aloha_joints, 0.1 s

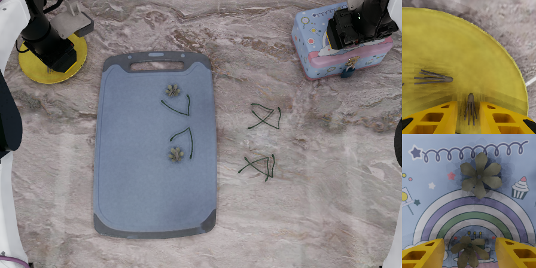R joints 1 132 119 -63 -4 -15, 507 -283 91, 24 7 -97, 29 -96 0, 44. L joints 2 143 123 -65 4 44, 500 310 16, 7 -6 -100, -67 -74 0, 19. Camera -1 -10 871, 36 2 -93, 1 -100 -2
[0.036, 2.491, 2.143, -1.138, 0.078, 0.773, 0.20, 0.017, 2.311, 2.077, -1.094, -0.069, -0.266, 0.47]

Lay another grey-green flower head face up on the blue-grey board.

[0.035, 2.493, 2.141, -1.138, 0.077, 0.774, 0.20, 0.018, 2.308, 2.069, -1.092, -0.070, -0.266, 0.47]
